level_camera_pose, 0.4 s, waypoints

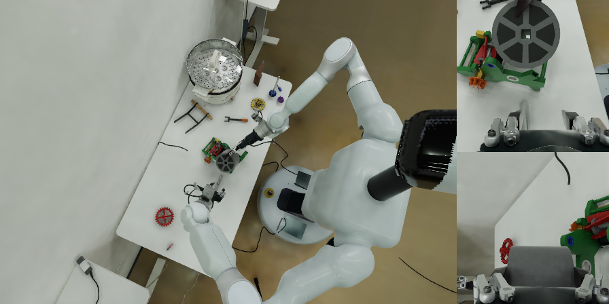R -3 1154 260, -76 51 -41, 32 84 44, 78. L -49 1155 104, 26 86 44, 89 -3 -46, 51. Camera 1336, 0 97 23, 100 0 0
R499789315424551459532584544078 L488789276526586544589497454051

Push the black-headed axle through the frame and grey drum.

R499789315424551459532584544037 L471813247518589543592500461051
